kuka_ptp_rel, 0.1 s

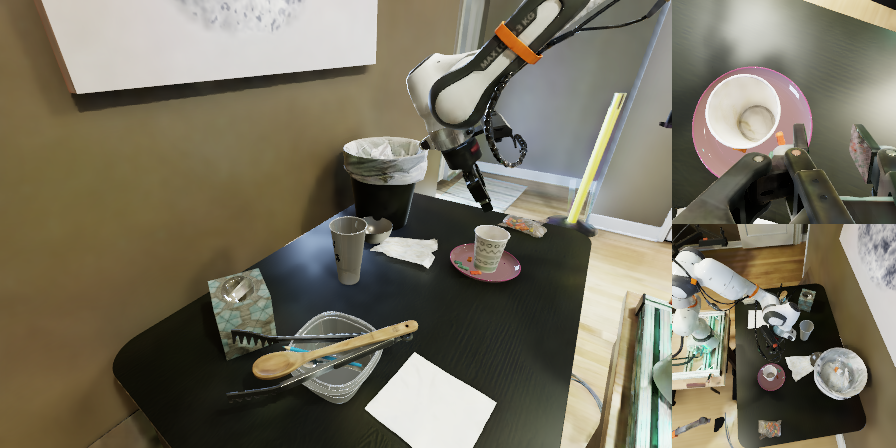R joints -5 10 -6 -126 -21 111 -25, 416 -163 240, -43 -27 -86, -44 89 -6, 34. Camera 208 586 566, 60 -65 -47, -75 -67 -3

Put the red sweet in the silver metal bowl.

PTP_REL {A1 0.09, A2 2.71, A3 0.01, A4 1.77, A5 -0.20, A6 0.37, A7 -0.55}
GRIP(34.5)
